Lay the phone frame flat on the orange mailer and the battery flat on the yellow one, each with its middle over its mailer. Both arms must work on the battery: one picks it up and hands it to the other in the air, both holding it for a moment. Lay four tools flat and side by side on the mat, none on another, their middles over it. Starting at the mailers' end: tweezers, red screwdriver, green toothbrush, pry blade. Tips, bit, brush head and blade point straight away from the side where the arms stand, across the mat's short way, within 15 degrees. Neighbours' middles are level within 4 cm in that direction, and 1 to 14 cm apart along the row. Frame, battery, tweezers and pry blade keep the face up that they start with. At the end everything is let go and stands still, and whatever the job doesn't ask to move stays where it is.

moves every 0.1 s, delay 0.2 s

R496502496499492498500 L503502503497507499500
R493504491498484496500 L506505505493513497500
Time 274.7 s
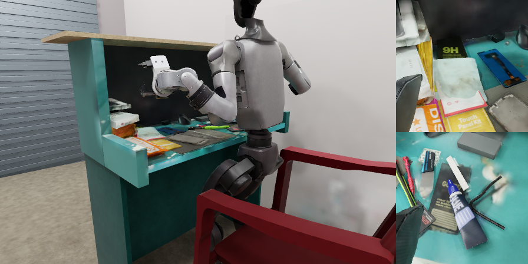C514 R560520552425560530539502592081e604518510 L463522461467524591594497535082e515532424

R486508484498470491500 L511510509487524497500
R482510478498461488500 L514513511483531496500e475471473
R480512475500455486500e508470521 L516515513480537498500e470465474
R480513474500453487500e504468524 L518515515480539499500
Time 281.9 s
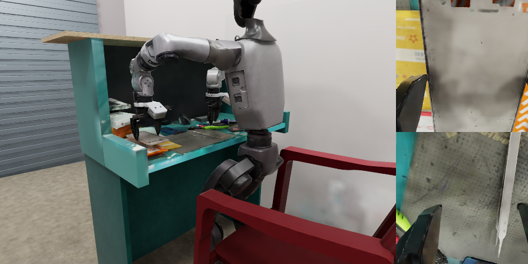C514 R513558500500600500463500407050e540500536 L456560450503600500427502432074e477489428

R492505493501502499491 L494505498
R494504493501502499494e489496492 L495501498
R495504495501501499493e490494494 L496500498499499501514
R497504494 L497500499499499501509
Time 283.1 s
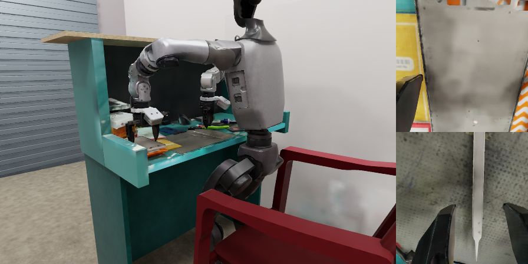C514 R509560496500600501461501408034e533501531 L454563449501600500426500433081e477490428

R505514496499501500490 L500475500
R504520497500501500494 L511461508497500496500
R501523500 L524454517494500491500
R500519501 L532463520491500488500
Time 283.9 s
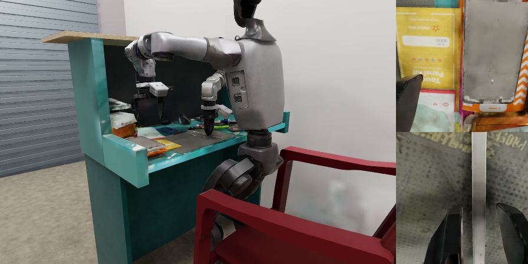C514 R510569495501600501459501409024e534505529 L461543456507599488426498433081e475486432

R501502500499500500476 L504501502
R501501499500500500491 L503500504
R501501500500500500493 L503500504
R501501500500500500493 L502501503
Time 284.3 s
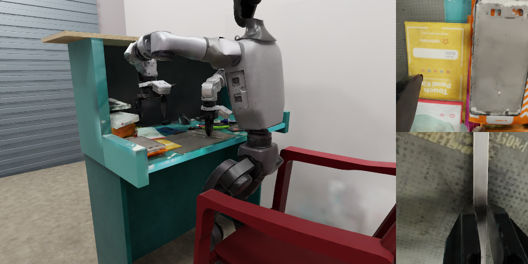C514 R510570494501600500459500409008e534505529 L463544455511598486427498432081e475486433

R501501500500499500493 L501500502
R501501500
R501500500
R500500500
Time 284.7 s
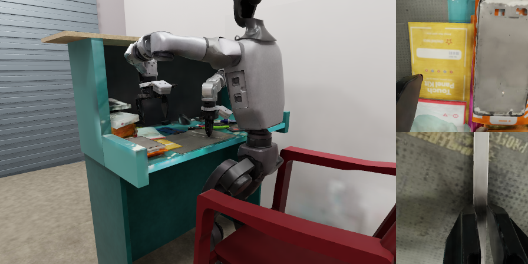C514 R510570494501600500459500409008e534505529 L463544455512598486426499432081e474486433

hold
R500490500500501500493
R500479500
R484473489499511501493
R468473478499521501493
R460489473499527500493
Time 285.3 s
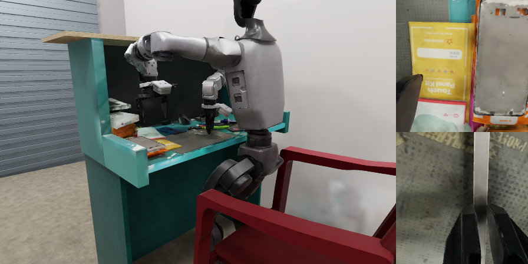C514 R509565494501600501457502410008e532505528 L463544455512598486426499432081e474486433

R460504478500527500493
R474514490501519500493
R487517499500511500493
R495515503500504500493
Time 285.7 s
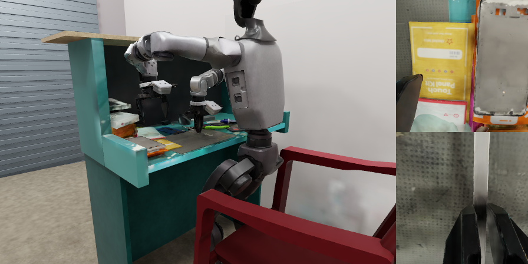C514 R497565484500600500434500424008e527506519 L463544456512598486426499432081e474486433

R497511501
R498505501
R499502500
R499500499500499501516
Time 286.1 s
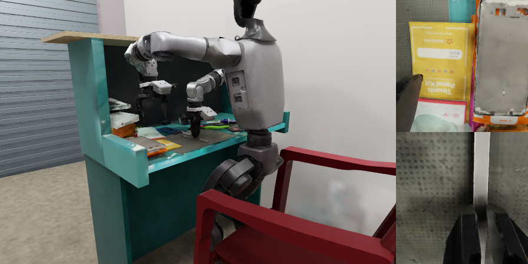C514 R496569486501600500431501428008e527508516 L463544456512598486426499432081e474486433

R499500499500500500516
R499499499500500500511
hold
hold
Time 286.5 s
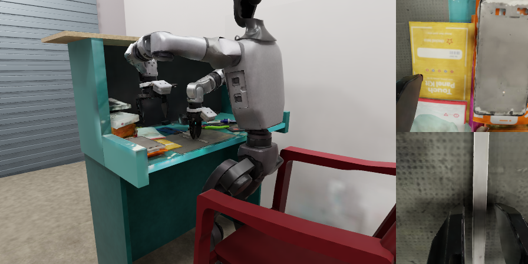C514 R496569486501600500431501428022e527508516 L463544456512598486426499432081e474486433

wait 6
R500487500
R500474500
R508470520500488500500
R517473541499477500500
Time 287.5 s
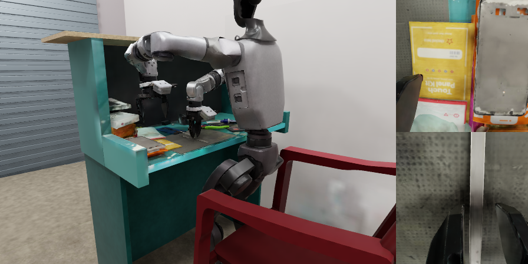C514 R495565485500600501432500426022e527506520 L463544456512598486426499432081e474486433

R525485557499465499507
R529494557498459499507
R530501560499456499507
R531504565500456498500
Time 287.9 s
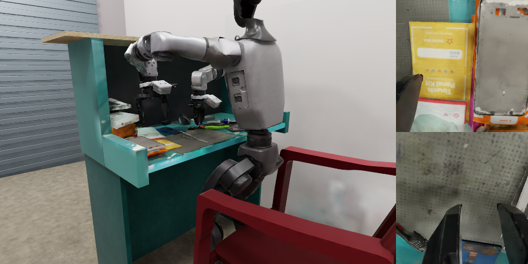C514 R501559504499600500459500409028e533498532 L463544456512598486426499432081e474486433

R525504556501464498500
R522503549503472498500
R511501528502485499500
R505501516502494499500
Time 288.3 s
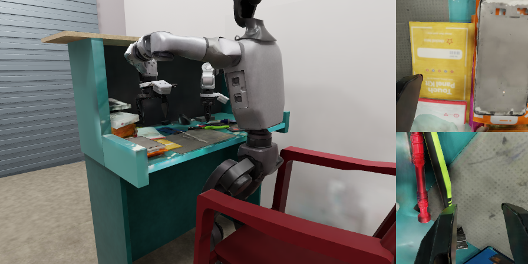C514 R510560523500600499504499400032e540493539 L463544456512598486426499432081e474486433

R502501505
R501500503
R500500503
R500500503
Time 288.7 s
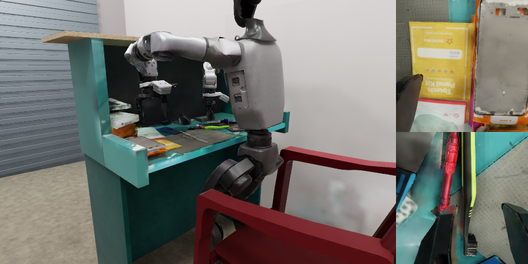C514 R511560526501600500510500401032e542493540 L463544456512598486426499432081e474486433

R500500503
hold
hold
hold
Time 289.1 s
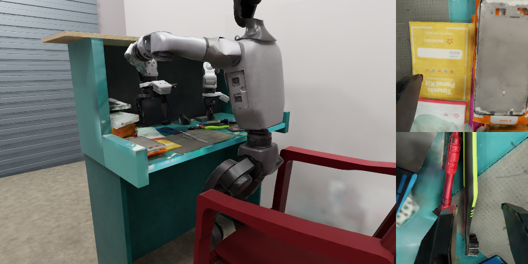C514 R511560526501600500510500400032e542494540 L463544456512598486426499432081e474486433

R500508502500501500493
R501515504500502500493
R500520504501502501495
R499522502
R499519501
R499514501
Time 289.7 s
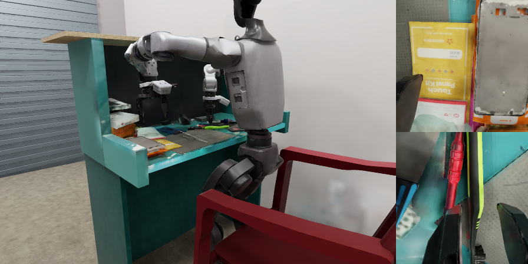C514 R512566527500600499507499400024e542496539 L463544456512598486426499432081e474486433

R500508501
R500504501
R501502501501499499476
R501502500501499499476
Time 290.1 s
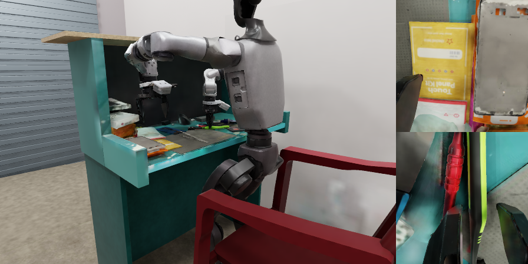C514 R511569527499600500507500400024e542499539 L463544456512598486426499432081e474486433

R501501499500499499489
R501501499500499499489
R501501499500499500489
hold
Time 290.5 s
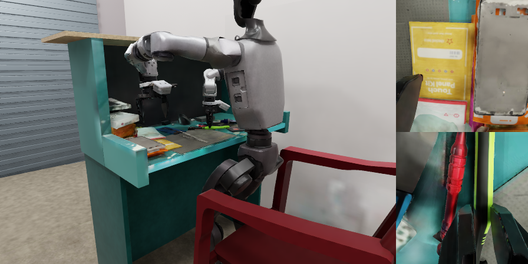C514 R511569528500600500507500400012e542499539 L463544456512598486426499432081e474486433

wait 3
R501489500500502499490
R501476500500504499490
R499472483499518500490
R495474466498532501490
